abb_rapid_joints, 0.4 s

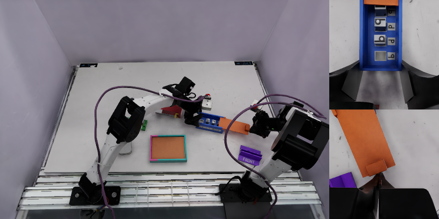R joints -37 93 52 -47 -46 -84, 267 -384 53, 44 56 -70, 76 -65 -4, 0. L joints -43 140 113 -32 44 49, 340 -155 42, -20 -76 -62, -97 26 -1, 66. Camera -172 7 881, 56 1 -83, -2 -100 -2
T_ROB_R: MoveAbsJ [-36.8,93.0,51.7,-47.2,-45.6,-84.5], vmax, fine, tool0;
T_ROB_R: g_MoveTo 0.0;
T_ROB_L: MoveAbsJ [-43.3,139.9,113.2,-31.6,43.6,48.5], vmax, fine, tool0;
T_ROB_L: g_MoveTo 66.1;

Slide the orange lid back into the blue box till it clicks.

T_ROB_R: MoveAbsJ [-32.8,88.8,49.0,-42.0,-45.4,-77.8], vmax, fine, tool0;
T_ROB_L: MoveAbsJ [-43.2,140.8,112.2,-31.5,42.2,49.8], vmax, fine, tool0;
T_ROB_L: g_MoveTo 25.5;
